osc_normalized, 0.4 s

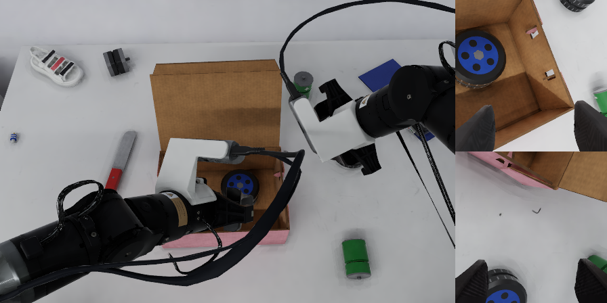R 347 -144 145, 29 30 -91, 80 44 40, 52. L 229 12 159, 43 -52 -74, -29 -85 44, 48. Camera 5 1 706, 49 2 -87, 1 -100 -2

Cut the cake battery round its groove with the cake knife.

[-0.167, -0.023, -0.018, -0.132, -0.082, 0.167, -0.28, 0.092, 0.275, -0.014, -0.006, -0.206, 0.061, -0.07]
